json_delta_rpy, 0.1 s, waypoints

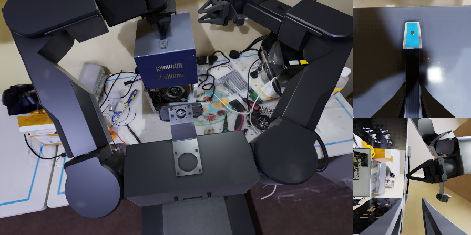R 603 -115 334, -34 94 0, -1 0 100, 29. L 571 20 328, 23 -2 -97, -5 -100 1, 18. Base. Camera -26 1 697, 54 2 -84, -10 -99 -9

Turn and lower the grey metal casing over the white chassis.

{"right": {"position": {"x": 0.0, "y": 0.0, "z": -2.0}, "rotation": {"roll": 0.3, "pitch": -0.5, "yaw": 0.3}, "grip": 0.30}, "left": {"position": {"x": -0.3, "y": 0.9, "z": 0.2}, "rotation": {"roll": 0.1, "pitch": -0.8, "yaw": -0.3}, "grip": 0.00}, "base": {"forward": 0.0, "left": 0.3, "turn_left": 0.0}}
